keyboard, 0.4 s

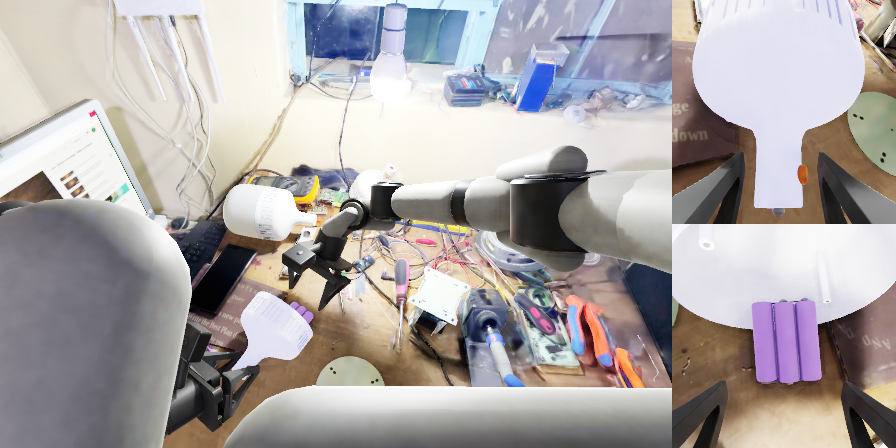R -56 560 352, -39 78 -49, -79 -1 61, 73. L -153 555 213, 59 47 65, 80 -25 -54, 46. Base. Camera 617, 0 72 70, 100 0 0

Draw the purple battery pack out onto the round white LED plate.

L> a1 f2 x46
